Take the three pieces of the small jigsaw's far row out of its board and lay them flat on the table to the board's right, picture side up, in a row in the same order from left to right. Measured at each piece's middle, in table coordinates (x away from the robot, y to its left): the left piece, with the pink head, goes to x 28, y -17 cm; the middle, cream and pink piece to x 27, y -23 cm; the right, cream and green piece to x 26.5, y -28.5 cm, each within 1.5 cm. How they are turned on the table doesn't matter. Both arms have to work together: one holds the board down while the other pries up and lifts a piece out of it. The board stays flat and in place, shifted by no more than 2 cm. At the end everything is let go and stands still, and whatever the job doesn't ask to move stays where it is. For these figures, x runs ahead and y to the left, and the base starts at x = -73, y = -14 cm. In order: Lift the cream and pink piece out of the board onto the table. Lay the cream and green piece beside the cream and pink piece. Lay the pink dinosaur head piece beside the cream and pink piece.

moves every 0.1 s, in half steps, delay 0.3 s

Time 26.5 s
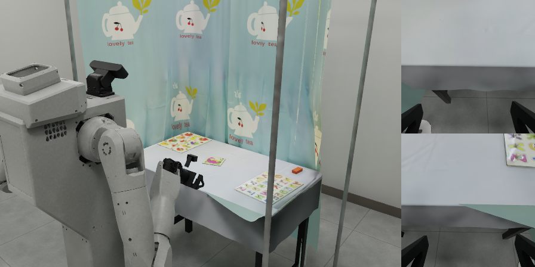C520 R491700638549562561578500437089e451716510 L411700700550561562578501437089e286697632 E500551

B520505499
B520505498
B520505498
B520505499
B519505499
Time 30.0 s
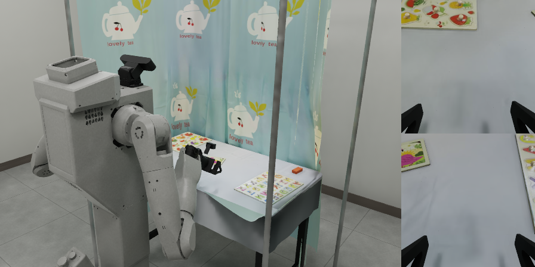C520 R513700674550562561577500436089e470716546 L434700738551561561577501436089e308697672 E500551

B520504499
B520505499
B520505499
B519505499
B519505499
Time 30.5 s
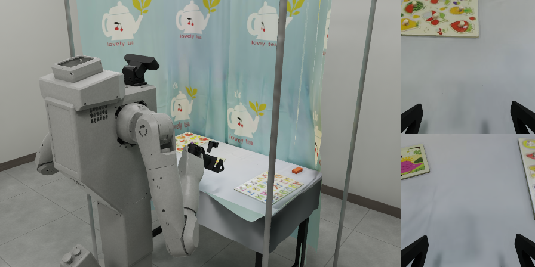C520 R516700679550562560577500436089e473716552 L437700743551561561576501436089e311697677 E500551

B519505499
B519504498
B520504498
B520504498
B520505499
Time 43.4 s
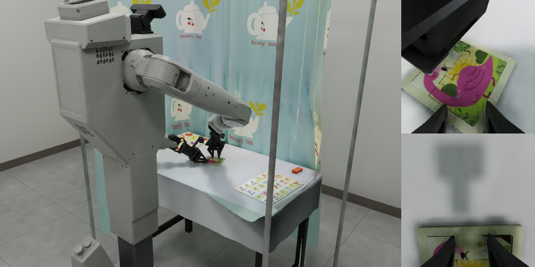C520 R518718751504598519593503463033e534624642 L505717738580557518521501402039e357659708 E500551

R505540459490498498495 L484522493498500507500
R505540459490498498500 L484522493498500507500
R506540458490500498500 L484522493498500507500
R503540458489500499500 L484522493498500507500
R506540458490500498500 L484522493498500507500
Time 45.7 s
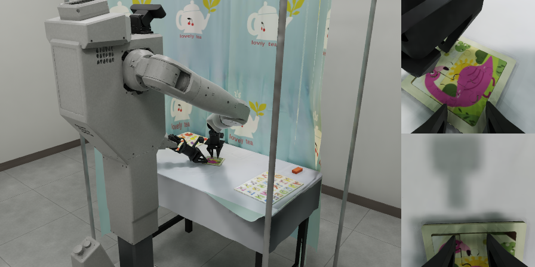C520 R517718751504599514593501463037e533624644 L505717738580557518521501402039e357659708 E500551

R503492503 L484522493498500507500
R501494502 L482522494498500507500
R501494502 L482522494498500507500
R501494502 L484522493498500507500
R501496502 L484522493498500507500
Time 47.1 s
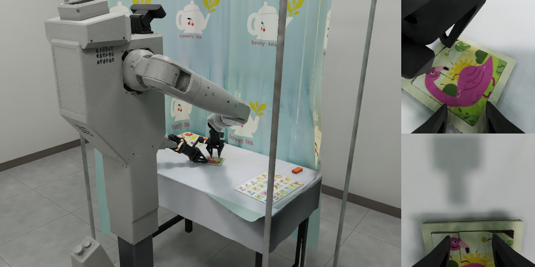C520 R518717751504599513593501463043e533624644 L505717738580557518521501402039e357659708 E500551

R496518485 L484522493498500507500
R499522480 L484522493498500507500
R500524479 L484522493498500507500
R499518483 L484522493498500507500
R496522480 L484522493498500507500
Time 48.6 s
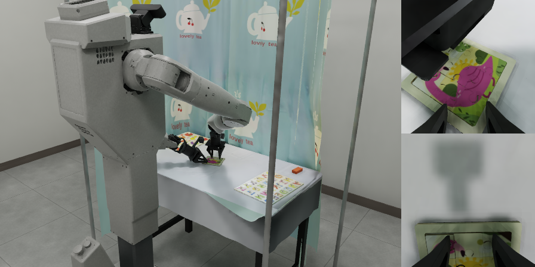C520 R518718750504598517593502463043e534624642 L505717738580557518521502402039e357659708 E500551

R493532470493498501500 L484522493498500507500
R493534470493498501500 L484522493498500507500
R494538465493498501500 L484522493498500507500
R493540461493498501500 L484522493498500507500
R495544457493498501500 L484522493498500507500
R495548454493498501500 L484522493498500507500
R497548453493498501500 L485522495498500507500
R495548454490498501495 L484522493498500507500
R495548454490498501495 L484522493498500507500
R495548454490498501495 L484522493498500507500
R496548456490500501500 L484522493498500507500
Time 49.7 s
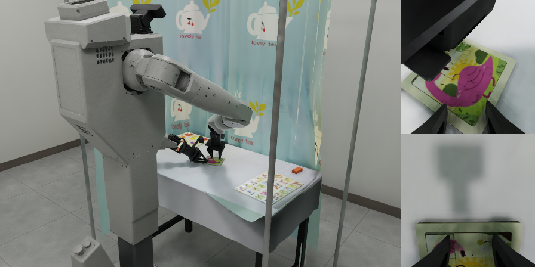C520 R518718750504598519593503464043e535624641 L505717738580557518521502402039e357659708 E500551

R496548456489500499500 L484522493498500507500
R495548454490498501500 L484522493497500505500
R495546454490498501500 L484522493498500507500
R496546456490498501500 L483522496498498507500
R496548456489500499500 L484522493498500507500
R495548454490500501500 L485522492497500505500
R495546454490498501500 L484522493497500505500
R496546456490498501500 L484522493498500507500
R496548456490498501500 L484522493498500507500
R495546454489498499500 L482522494498500507500
R497548453489500499500 L485522495498500507500
R495550451490500501500 L485522495498500507500
R495550451490498501495 L485522495498500507500
R495550451490498501495 L484522493498500507500
R495550451487498500495 L485522495498500507500
R497550453487498500495 L485522495498500507500
R495550451489498499495 L484522493498500507500
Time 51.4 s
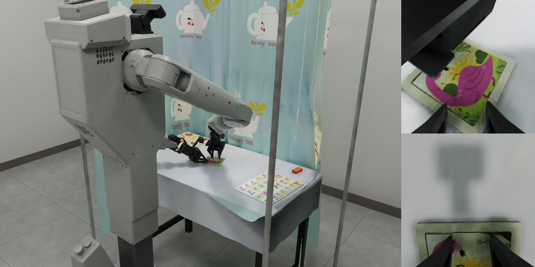C520 R518718750504598520593504464037e535624640 L505717738580557518521502402039e357659708 E500551

R497550453489500499495 L484522493498500507500
R497550453489500499495 L483522496498500507500
R498550452489498499495 L485522495498500507500
R498550452489498499495 L485522495498500507500
R498550452489498499495 L484522493498500507500
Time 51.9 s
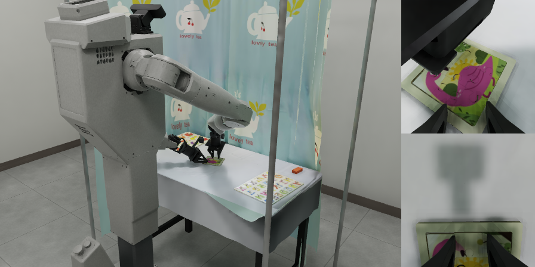C520 R518718750504598520593504464032e535624640 L505717738580557518521502402039e357659708 E500551

R500550450489500499500 L485522495498500507500
R500550450489500499500 L485522495498500507500
R501550452489498499500 L483522496498500507500
R501550452489498499500 L484522493498500507500
R500550450489498499500 L484522493498500507500
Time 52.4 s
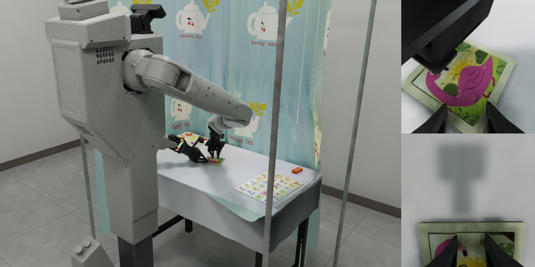C520 R518718750503598520593504464027e535624641 L505717738580557518521502402039e357659708 E500551

R500550450489500499500 L483522496498500507500
R501550452489500499500 L485522495498500507500
R501550452489500499500 L484522493498500507500
R500550450489498499500 L485522495498500507500
R500550450489498499500 L485522495498500507500
R501550452489500499500 L485522495498500507500
R501550452489500499500 L485522495498498507500
R501550452489500499500 L485522495498500507500
R501550452489498499500 L484522493497500505500
R501550452489498499500 L484522493498500507500
R501550452489500499500 L484522493498500507500
R500550450489500499500 L485522495498500507500
R501550452489500499500 L485522495498500507500
R501550452489500499500 L485522495498500507500
R500550450489498499500 L485522495498500507500
R497532469489500499500 L485522495498500507500
R497512487489500499500 L484522493498500507500
R493498501489498499500 L485522495498500507500
R490482519492498499500 L485522495498500507500
R490478516 L484522493498500507500
R493478511 L485522495498500507500
R500486518 L483522496498500507500
R506492529 L485522495498500507500
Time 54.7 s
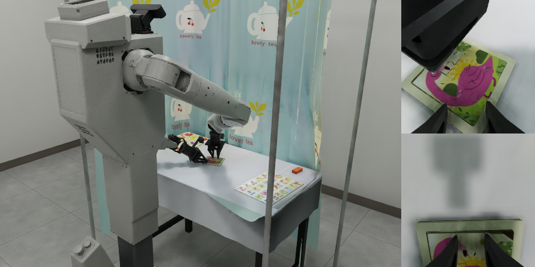C520 R518718750504599513593501463027e533624643 L505717738580557518521502402039e357659708 E500551

R504502523 L485522495498500507500
R495508515 L485522495498500507500
R494524490 L485522495498500507500
R491530477 L483522496498500507500
R495528475 L485522495498500507500
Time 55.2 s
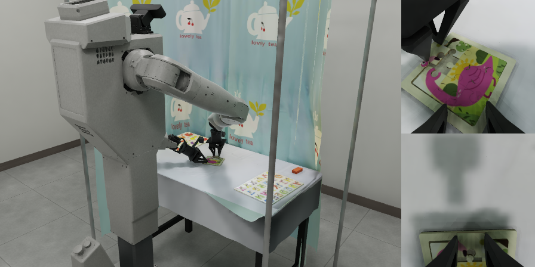C520 R520716753504599513593501463027e532623646 L505717738580557518521502402039e357659708 E500551

R497520481498498501504 L485522495498500507500
R493514485 L485522495498500507500
R491514487 L484522493498500507500
R495512488 L485522495498500507500
R495512488 L485522495498500507500
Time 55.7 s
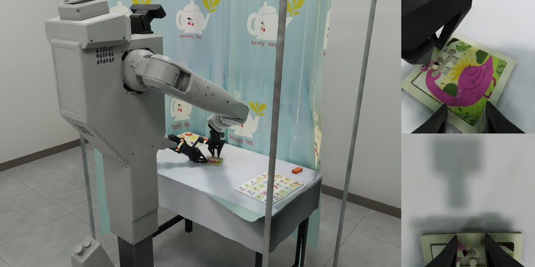C520 R519718753505599515593501464029e532624646 L505717738580557518521502402039e357659708 E500551

R494512490 L485522495498500507500
R494510490 L485522495498500507500
R494510490 L485522495498500507500
R494510490498500501494 L485522495498500507500
R494510490498500501494 L485522495498500507500
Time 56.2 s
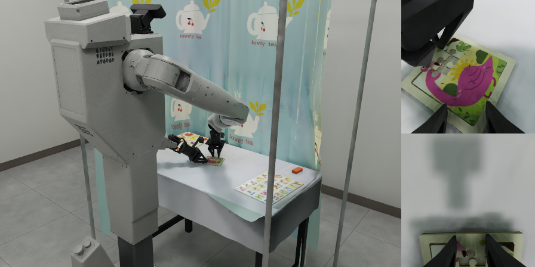C520 R519718753504599515593501464030e532624646 L505717738580557518521502402039e357659708 E500551

R497510490 L485522495498500507500
R495510488 L485522495498500507500
R495510488 L485522495498500507500
R497510490 L485522495498500507500
R497510490497500500507 L485522495498500507500
R495510488 L485522495498500507500
R495496504 L484522493498500507500
R494482518 L484522493498500507500
R497472515 L484522493498500507500
R500462513 L485522495498500507500
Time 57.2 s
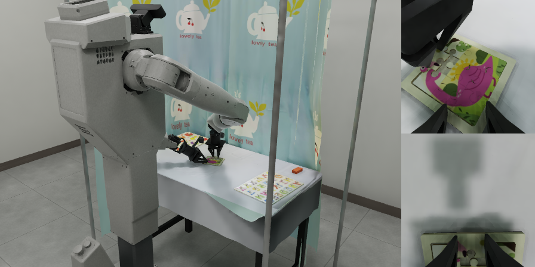C520 R518718753504599515593502464027e532624646 L505717738580557518521502402039e357659708 E500551

R498470510 L485522495498500507500
R500478513 L485522495498500507500
R506486510 L485522495498500507500
R504488507 L485522495498500507500
R504488507 L485522495498498507500
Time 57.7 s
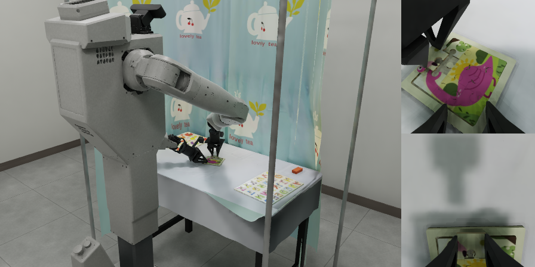C520 R517716753504599512593501464027e532623647 L505717738580557518521502402039e357659708 E500551

R504488507 L484522493498500507500
R504490507 L484522493497500505500
R502492506 L484522493497500505500
R503496503 L485522495498500507500
R498498501 L485522495498500507500
L484522493498500507500
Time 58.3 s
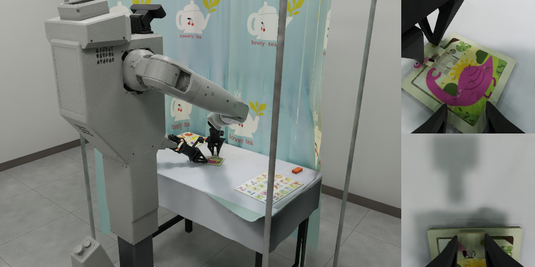C520 R518715754504599513593501464027e532623647 L505717738580556518521502402039e357659708 E500551

L485522495498500507500
R506478495 L485522495498500507500
R517460489 L484522493498500507500
R540462473501502502500 L485522495498500507500
R564474461 L484522493498500507500
R574490448498506501500 L484522493498500507500
R550496463 L485522495498500507500
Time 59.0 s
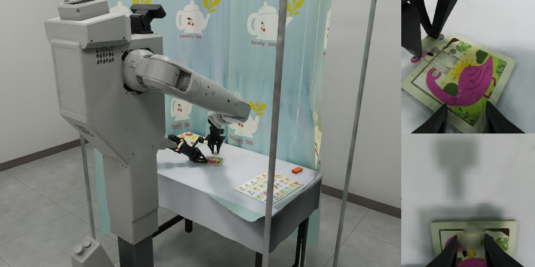C520 R518711753504599514593502464027e534621645 L505717738580556518521502402039e357659708 E500551

R544500465e528480471 L485522495498500507500
R546500461e530478467 L485522495498500507500
R555494456500502500500 L485522495498500507500
R549496469 L485522495498500507500
R554500465 L484522493498500507500
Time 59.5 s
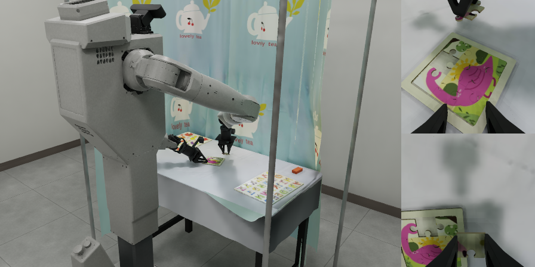C520 R532709744503599513592502461027e543618635 L505717738580556518521502402039e357659708 E500551

R554500462500502500500 L485522495498500507500
R560498454 L485522495498500507500
R547498465 L484522493498500507500
R547508465499504498500 L485522495498500507500
R542516467 L485522495498500507500
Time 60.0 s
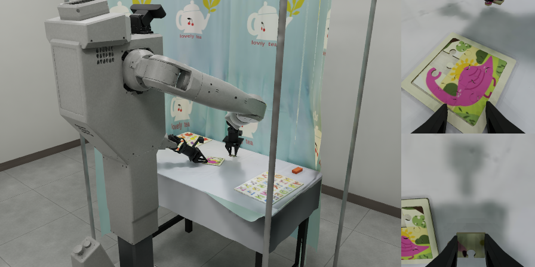C520 R543708736503599514592503460027e548615628 L505717738580556518521502402039e357659708 E500551

R537520466 L485522495498500507500
R534518469500502500500 L485522495498500507500
R529512475 L485522495498500507500
R519520482 L485522495498500507500
R505524490 L485522495498500507500
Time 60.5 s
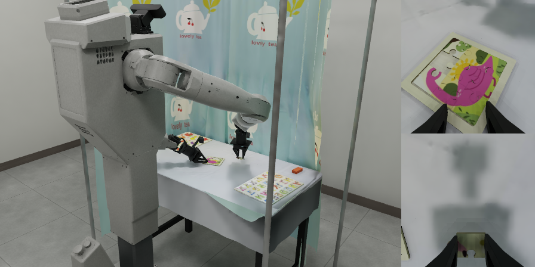C520 R552709729503599514591503459027e551614622 L505717738580556518521502402039e357659708 E500551

R501526492 L485522495498500507500
R495524494 L485522495498500507500
R495520497 L484522493498500507500
R496518498 L484522493498500507500
R496520498 L485522495498500507500
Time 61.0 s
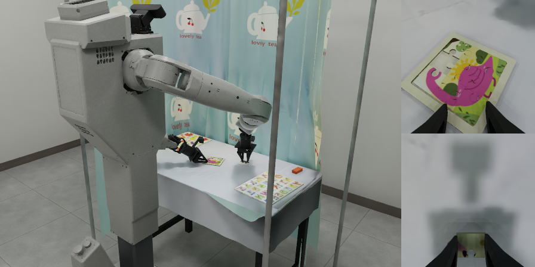C520 R557713726504599514591503458027e551614620 L505717738580556518521502402039e357659708 E500551

R494518500 L485522495498500507500
R493512498 L485522495498500507500
R493508498 L485522495498500507500
R496504498 L485522495498500507500
R496504498 L485522495498500507500
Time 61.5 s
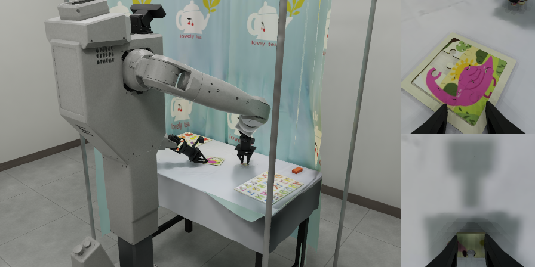C520 R557716726504599514591503458027e550615621 L505717738580556518521502402039e357659708 E500551

R496504498 L485522495498500507500
R496504498 L484522493498500507500
R496504498 L485522495498500507500
L485522495498500507500
L485522495498500507500
L485522495498500507500
R501498502500502500514 L485522495498500507500
R500498500500502500514 L485522495498500507500
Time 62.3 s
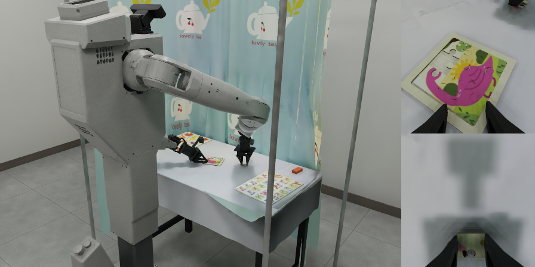C520 R556718725504599514591503458027e550616621 L505717738580556518521502402039e357659708 E500551

R500498500500502500509 L485522495498500507500
L485522495498500507500
L485522495498500507500
L485522495498500507500
R498478501498498501500 L485522495498500507500
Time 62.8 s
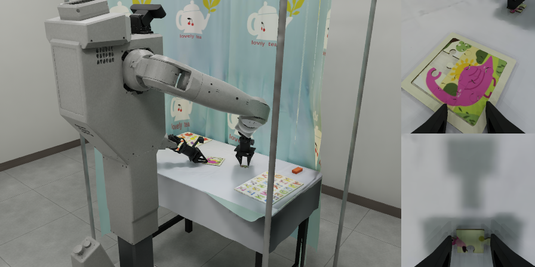C520 R557718725504599514591502458040e550616621 L505717738580556518521502402039e357659708 E500551

R495458504497498500500 L484522493498500507500
R476452518496496498500 L485522495498500507500
R459448538496496498500 L485522495498500507500
R459462535 L485522495498500507500
R440478543498494501500 L484522493498500507500
R434488543497494500500 L485522495498500507500
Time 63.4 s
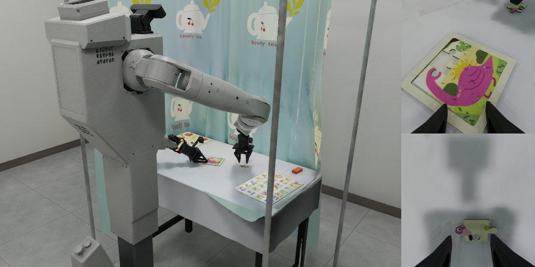C520 R554714726505599510591500457040e550615622 L505717738580556518521502402039e357659708 E500551

R440492541496494498500 L485522495498500507500
R435494544496494501500 L485522495498500507500
R438496545494494500500 L485522495498500507500
R447496540496496498500 L485522495498500507500
R445500537497496500500 L485522495498500507500
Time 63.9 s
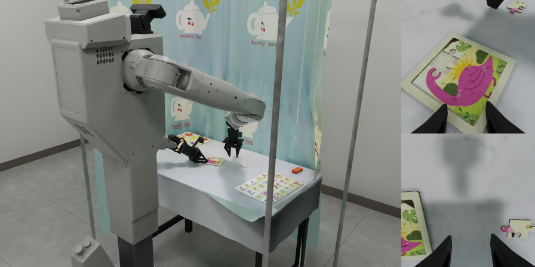C520 R540710735505600507592499461040e546615631 L505717738580556518521502402039e357659708 E500551

R455504530497496500500 L485522495498500507500
R468506524 L485522495498500507500
R472506519497498500500 L485522495498500507500
R478506514 L485522495498500507500
R484506509497498500500 L485522495498500507500
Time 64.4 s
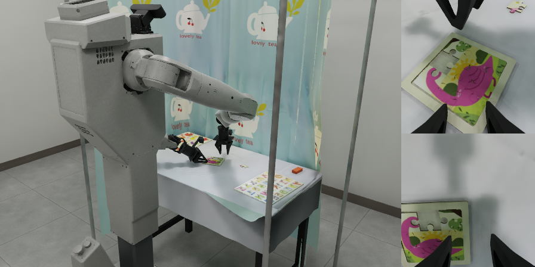C520 R529710744505600505593497464040e540617641 L505717738580556518521502402039e357659708 E500551

R490508503 L485522495498500507500
R496512501 L485522495498500507500
R497514500497498500500 L485522495498500507500
R497516500 L485522495498500507500
R494516502 L484522493498500507500
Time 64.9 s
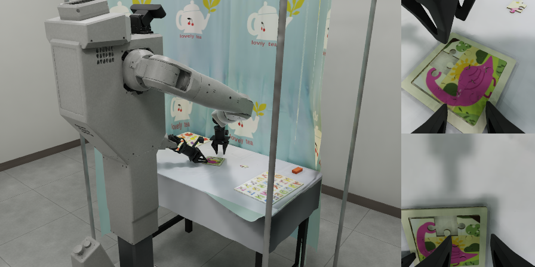C520 R525711747505600503594496465040e537618645 L505717738580556518521502402039e357659708 E500551

R494508502 L485522495498500507500
R497504500 L485522495498500507500
L485522495498500507500
L485522495498500507500
L485522495498500507500
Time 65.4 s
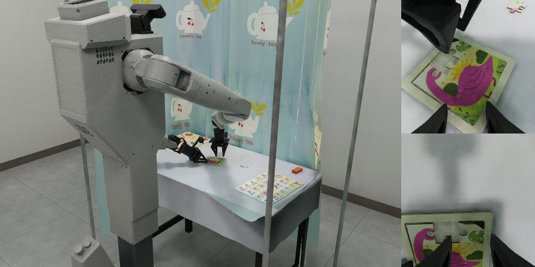C520 R524715747505600502594496465040e535620646 L505717738580556518521502402039e357659708 E500551

L485522495498500507500
L485522495498500507500
L485522495498500507500
L485522495498500507500
R498506501499498498500 L485522495498500507500
R498516501 L485522495498500507500
R496516501 L485522495498500507500
R494512500 L484522493498500507500
R496510495 L485522495498500507500
R498510491 L485522495498500507500
R497516484 L485522495498500507500
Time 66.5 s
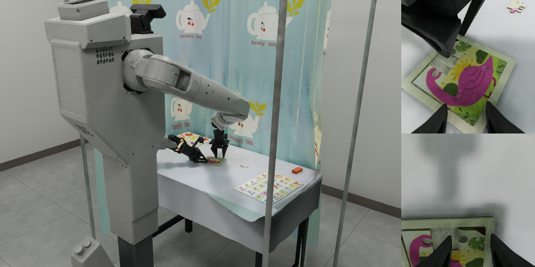C520 R524717747506600502594495466040e533620647 L505717738580556518521502402039e357659708 E500551

R497518481 L485522495498500507500
R496522480 L485522495498500507500
R497522481 L484522493498500507500
R492524478 L485522495498500507500
R491528474 L485522495498500507500
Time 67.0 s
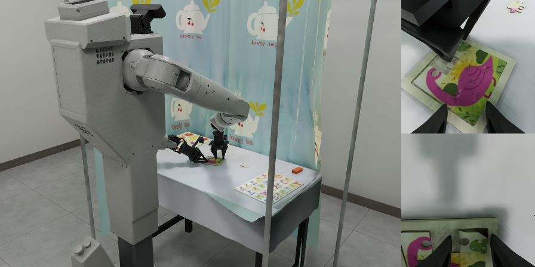C520 R524719746507600503594495467040e533621647 L505717738580556518521502402039e357659708 E500551

R488532471 L485522495498500507500
R490536467 L484522493498500507500
R489538465 L485522495498500507500
R489536465494500502500 L485522495498500507500
R490536467494500502500 L485522495498498507500
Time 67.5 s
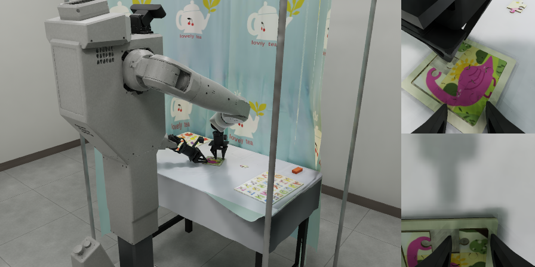C520 R524719746507600504594495467040e534621646 L505717738580556518521502402039e357659708 E500551

R490536467494500502500 L485522495498500507500
R490536467494500502500 L485522492495500507500
R490536467494500502500 L484522493497500508500
R488536468494500502500 L485522495498500507500
R490536467493500501500 L485522495498500507500
R490536467493500501500 L485522495498500507500
R487536466493500501495 L485522495498500507500
R484536469494500502495 L485522495498500507500
R484536469494500502495 L485522495498500507500
R484536469493500501495 L485522495498500507500
R486536468493500501495 L485522495498500507500
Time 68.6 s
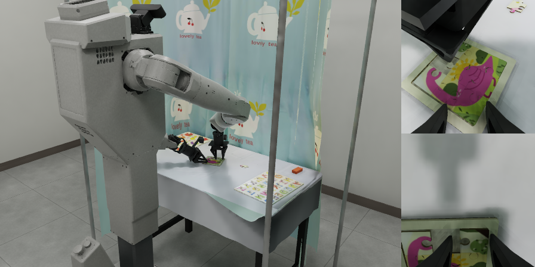C520 R523719747507600505594495467037e534621646 L505717738580556518521502402039e357659708 E500551

R487536466493500501500 L485522495498500507500
R494536465495500507500 L485522495498500507500
R496538464496500514500 L485522495498500507500
R496538464496502511500 L485522495498500507500
R497536466495502507500 L485522495498500507500
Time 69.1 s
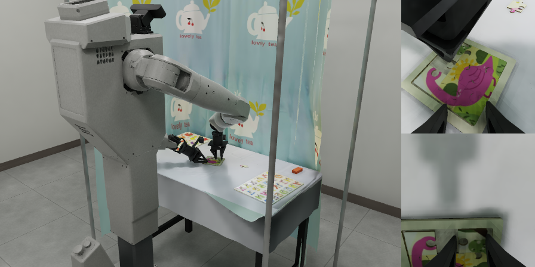C520 R522719747507600505594495467030e533622646 L505717738580556518521502402039e357659708 E500551

R496536464494502502495 L484522493498500507500
R496536464494502502495 L484522493498500507500
R496536464494502502500 L485522495498500507500
R494536465494502502500 L485522495498500507500
R494536465493500504500 L485522495498500507500
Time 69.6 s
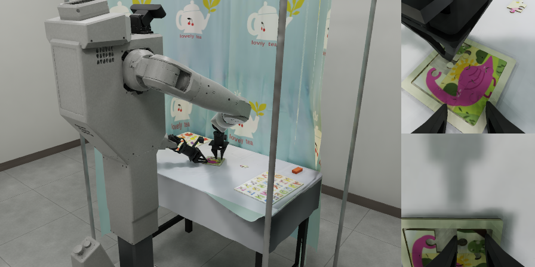C520 R523719747502600507595500468028e534621645 L505717738580556518521502402039e357659708 E500551

R493536464493500504500 L485522495498500507500
R494538465494502502500 L485522495498500507500
R494536465493502501500 L485522495498500507500
R493538464493502501500 L485522495498500507500
R493536464494502502500 L485522495498500507500
R493536464494500502500 L485522495498500507500
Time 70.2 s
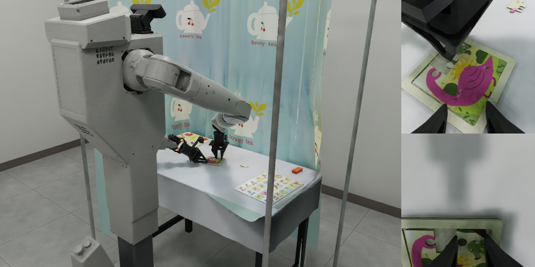C520 R523719747502600507595500468027e534621645 L505717738580556518521502402039e357659708 E500551

R493538464491500502500 L485522495498500507500
R494536465491500502500 L485522495497500505500
R494536465491500502500 L485522495498500507500
R494536465494502502500 L485522495498500507500
R494536465494502502500 L485522495498498507500
